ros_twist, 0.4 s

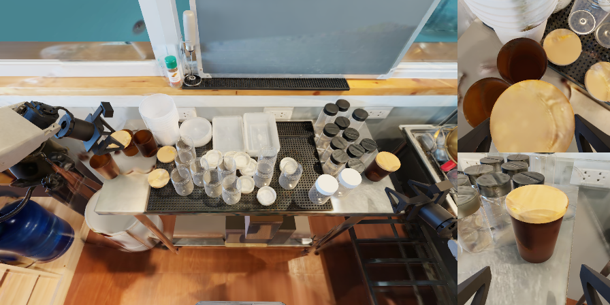R 477 -478 68, 91 28 -31, 30 -96 1, 82. L 602 428 144, 33 -47 -82, -82 -57 0, 72. Base. Head 0 55. Camera 158 60 721, 57 1 -82, 1 -100 0

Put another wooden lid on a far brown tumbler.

right_twist: {linear: {x: 0.000, y: 0.000, z: 0.000}, angular: {x: 0.00, y: 0.00, z: 0.00}}
right_gripper: {position: 0.084}
left_twist: {linear: {x: 0.028, y: 0.033, z: -0.008}, angular: {x: -0.01, y: -0.03, z: -0.01}}
left_gripper: {position: 0.031}
cmd_vel: {linear: {x: 0.000, y: 0.000}, angular: {z: 0.000}}
head: {pan: 0.00, tilt: 0.00}
